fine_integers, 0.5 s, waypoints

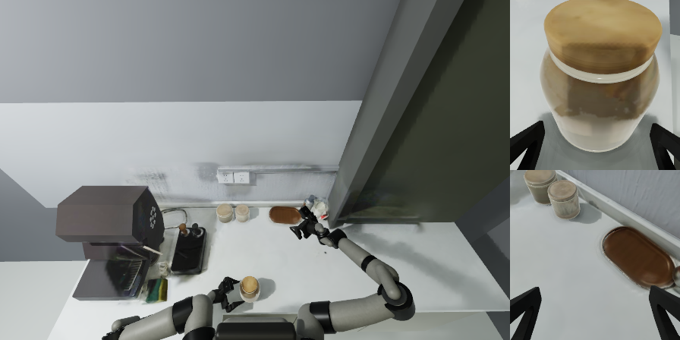R 508 -212 231, 59 55 -59, 68 -74 0, 89. L 245 76 46, 26 -87 -42, -95 -30 1, 89. Camera -87 1 1227, 70 0 -72, 0 -100 0
50829,-21199,23066,-23698,-9194,-11991,8938,24540,7558,4631,17851,-13009,11289,8896

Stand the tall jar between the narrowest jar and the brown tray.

50810,-21199,23042,-23704,-9195,-11976,8939,25337,5186,4576,17280,-13517,10928,8958
